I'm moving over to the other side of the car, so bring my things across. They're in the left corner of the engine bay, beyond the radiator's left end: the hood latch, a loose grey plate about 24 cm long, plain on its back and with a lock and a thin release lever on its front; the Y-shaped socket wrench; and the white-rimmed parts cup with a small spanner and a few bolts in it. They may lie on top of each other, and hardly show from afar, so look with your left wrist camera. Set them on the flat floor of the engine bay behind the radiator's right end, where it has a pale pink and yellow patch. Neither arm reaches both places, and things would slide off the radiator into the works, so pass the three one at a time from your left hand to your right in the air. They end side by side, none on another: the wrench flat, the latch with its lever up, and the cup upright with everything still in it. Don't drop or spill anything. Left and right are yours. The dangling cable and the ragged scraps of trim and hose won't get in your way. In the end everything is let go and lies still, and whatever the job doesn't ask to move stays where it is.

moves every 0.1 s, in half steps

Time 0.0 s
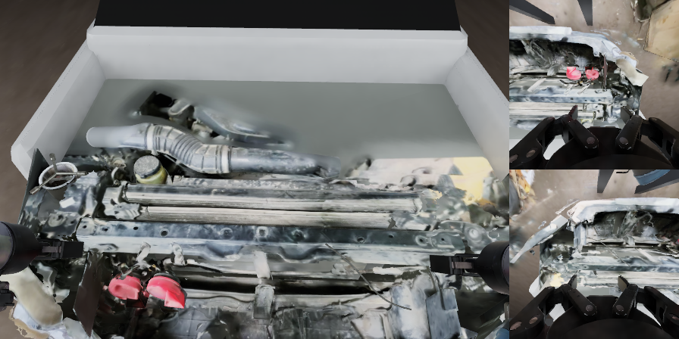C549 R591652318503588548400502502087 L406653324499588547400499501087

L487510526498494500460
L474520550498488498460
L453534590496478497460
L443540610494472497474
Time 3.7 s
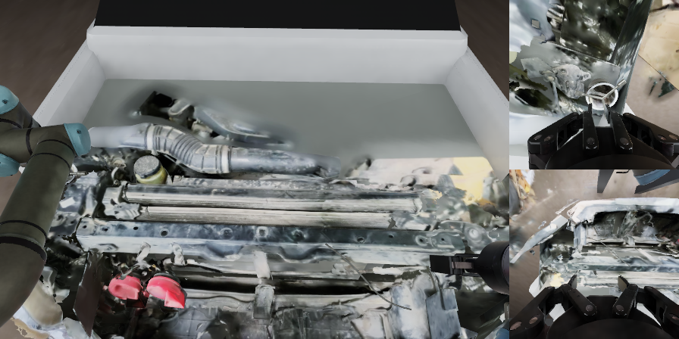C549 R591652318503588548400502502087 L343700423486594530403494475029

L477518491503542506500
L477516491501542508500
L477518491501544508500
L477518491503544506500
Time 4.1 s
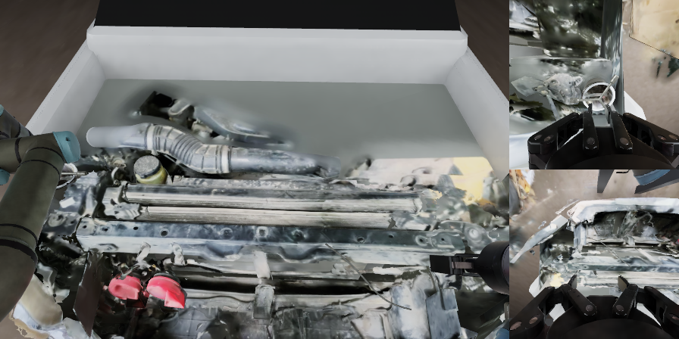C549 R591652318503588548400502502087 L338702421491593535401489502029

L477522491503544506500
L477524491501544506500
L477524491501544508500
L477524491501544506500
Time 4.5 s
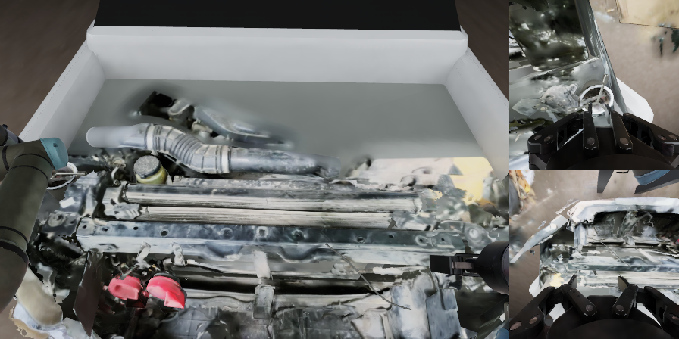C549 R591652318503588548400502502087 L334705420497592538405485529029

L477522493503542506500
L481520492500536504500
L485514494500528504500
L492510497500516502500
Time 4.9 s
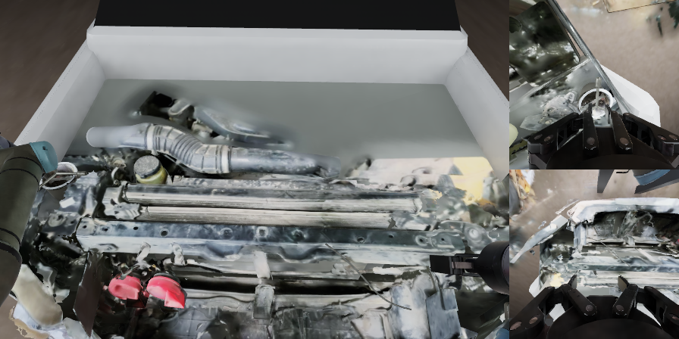C549 R591652318503588548400502502087 L331708419502592539414482548029

L496508498500506502500
L500506500
L500506498
hold
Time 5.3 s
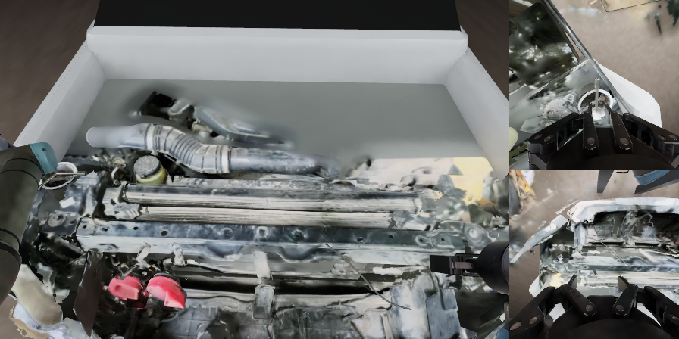C549 R591652318503588548400502502087 L331708419502592539415481549029

hold
L501524510
L502546520
L505562526
L503556524502502500500
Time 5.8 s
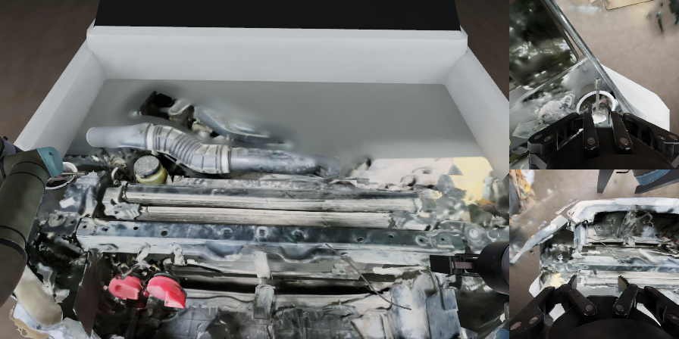C549 R591652318503588548400502502087 L331716422502592539415481549029

L502546518
L502540514
L501534512
L502534514
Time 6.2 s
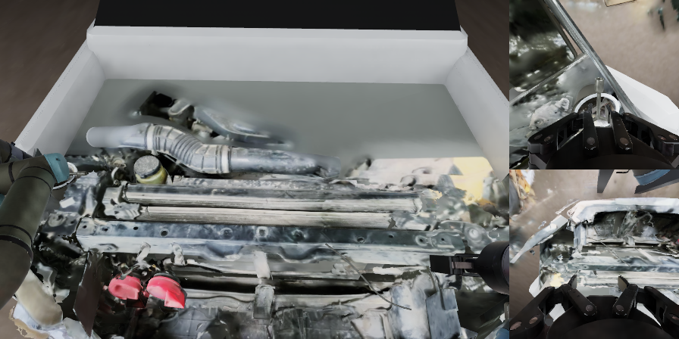C549 R591652318503588548400502502087 L331722424503592540415481549029

L501520510500500500471
L501510506500500500471
L500502502500498500472
L500502502500498500487
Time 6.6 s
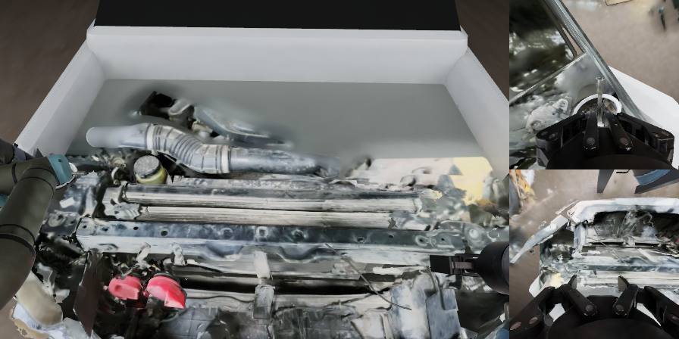C549 R591652318503588548400502502087 L331724425503592540415481549010

L500502500500500500490
L500502500500500500490
L500502500500500500490
hold
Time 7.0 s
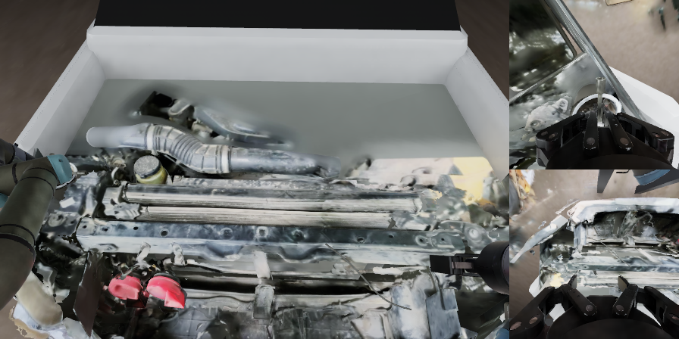C549 R591652318503588548400502502087 L331724425503592540415481549010

hold
hold
L500476500
L500450500
L504422498
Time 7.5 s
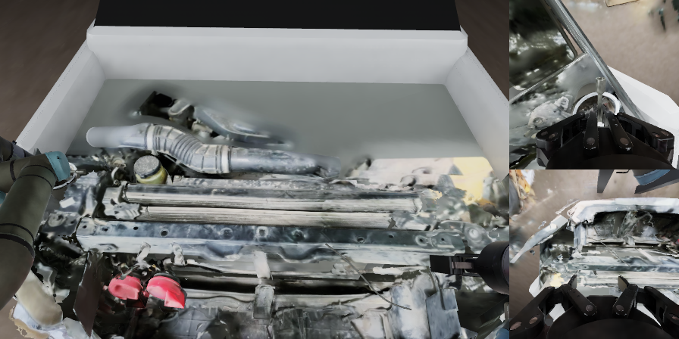C549 R591652318503588548400502502087 L332720425503592539415482549010

L508410497502502502490
L525402491500504502490
L539394487500506502490
L562380476500508500490
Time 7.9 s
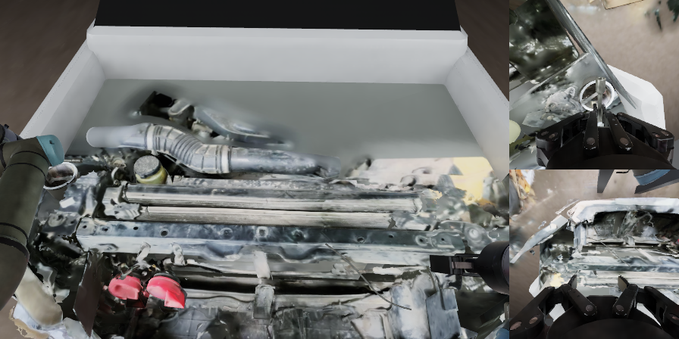C549 R591652318503588548400502502087 L336704423503592539416481551010

L573374471502510500490
L589374467502512500490
L593380467502514502490
R478500517498490500460 L606394463502514502490
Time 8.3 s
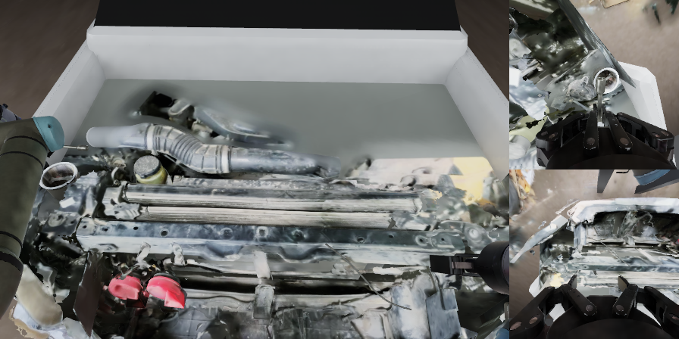C549 R591652318503588548400502502086 L352682417506592539420481557010

R454502534498480498460 L614406460502514502490
R430502553496470498460 L628430458500512500490
R423502560496468498472 L634444459500512500490
R417502564494466499487 L642470461500512500490
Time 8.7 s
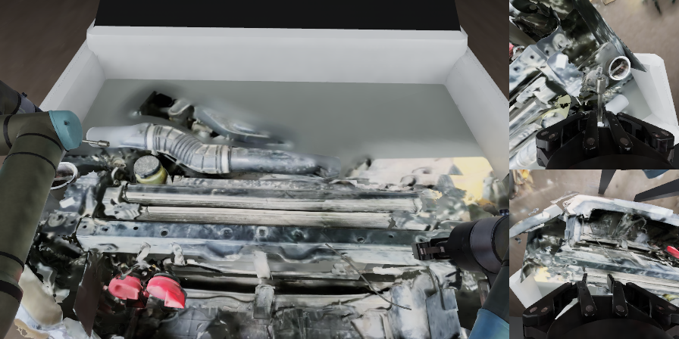C549 R581653326496589546401502487045 L372672411509592539425481563010

R417502563496466497500 L644482462500512500490
R417502563496464497500 L644494462502512500490
R419502562496464498500 L644494462502512502490
R417502563494464499500 L644496462502512502490
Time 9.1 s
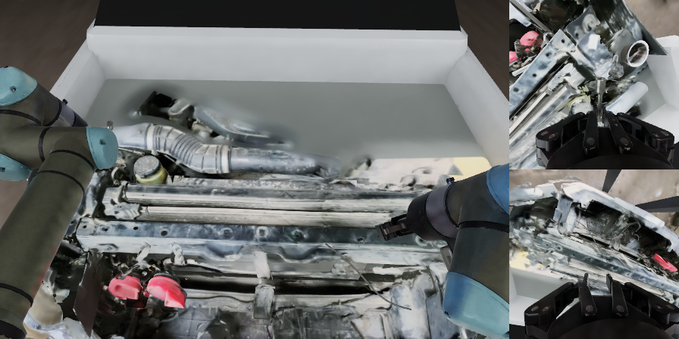C549 R564653338487591540407503462041 L401670403511592538430480569010

R417502563496466498500 L646494462500512502490
R417502563496466497500 L646496462500512500490
R419502562496464498500 L644496462500512500490
R417502563494464499500 L644498462502512500490
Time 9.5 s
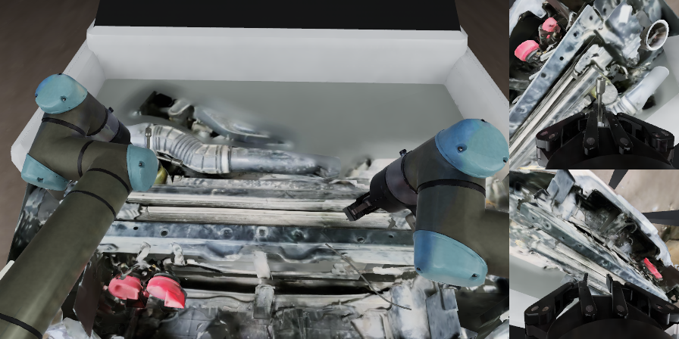C549 R549654350480592534418503443041 L428671397514592537436480574010

R417502561494464499500 L644496462502512500490
R415504563496466497500 L646498462502512500490
R417502561496464497500 L645496464500512500490
R417504563494464499500 L644498462500512500490
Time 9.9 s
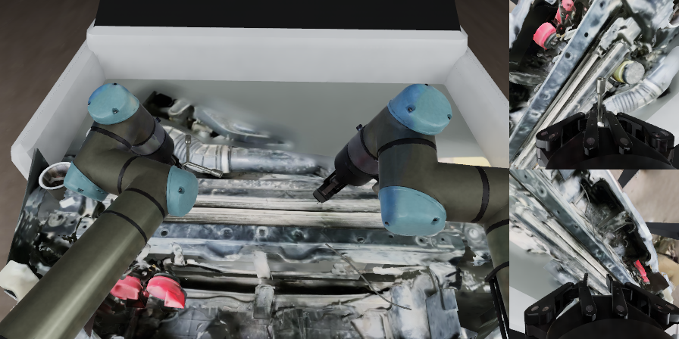C549 R536654359475593527430502428041 L451671391516592536441480578010

R417502561494464499500 L644496462500512500490
R428504553496470498500 L644498460502512500490
R441502543498476498500 L644498462502512500490
R469502524498488500500 L643498462502512500490
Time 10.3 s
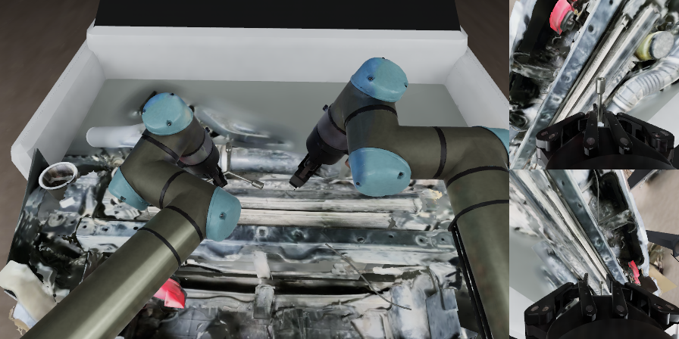C549 R522655370471594518447500415041 L480671383519592535448479583010

R485500510 L641498465500512500490
L611498472500508500490
L584498480500506500490
L539496491
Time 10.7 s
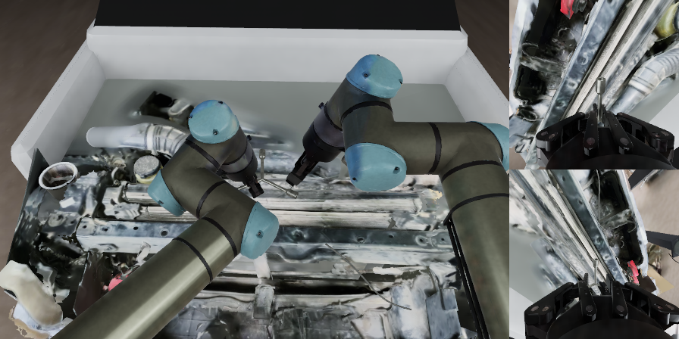C549 R521655370471594518448500415041 L498672379521592534452479585010

L518496496
L500496500
hold
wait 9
R491522507500498500500
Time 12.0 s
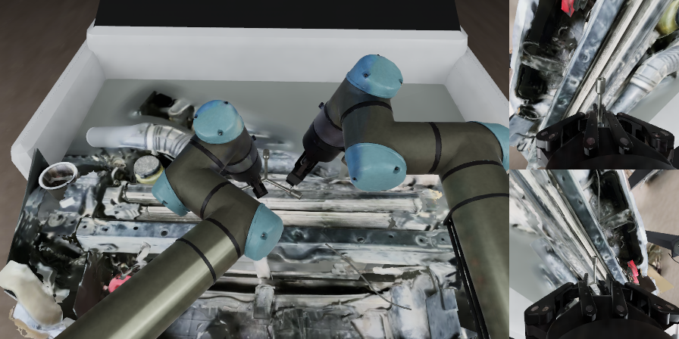C549 R521655371471594518448500415041 L501671378521592534453479586010

R484544514
R476564519500496500500
R476566519
R480560515
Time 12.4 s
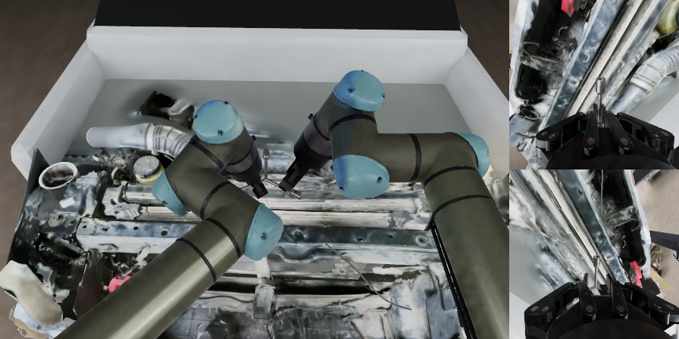C549 R517665374470594517449500414041 L501671378521592534453479586010

R483552512
R487542508
R489538507
R494524503500498498460
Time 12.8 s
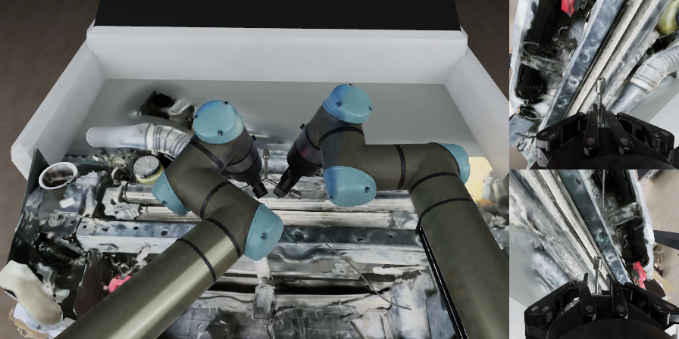C549 R515671375470594517449500414041 L501671378521592534453479586010

R498514502500498498460
R500504500500498498460
R500502500498500500476
R500500500500500500490
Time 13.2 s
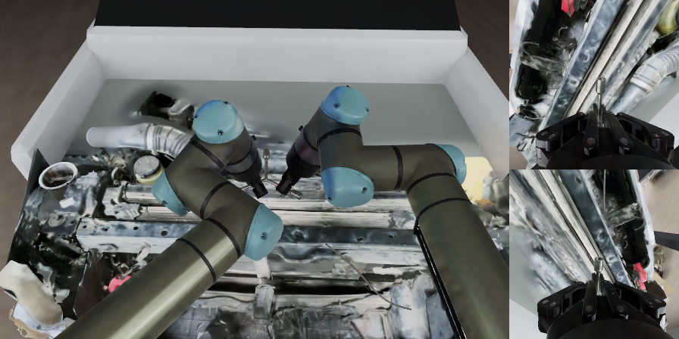C549 R515673375471594517450500414009 L501671378521592534453479586010

R500500500500500500490
R500500500500500500490
hold
hold
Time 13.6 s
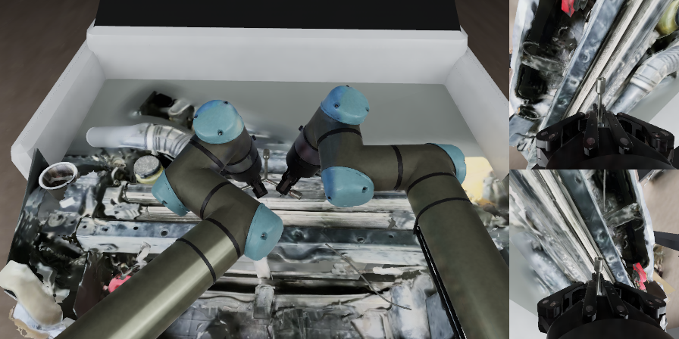C549 R515673375471594517450500414009 L501671378521592534453479586010

hold
hold
L500500500500500500519
L500500500500500500519
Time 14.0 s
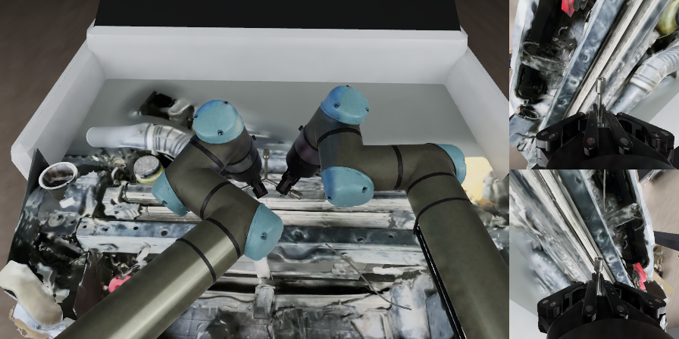C549 R515673375471594516450500414009 L501671378521592534453479586015

L500500500500500500519
L500500500500500500509
L493474491
L486448482
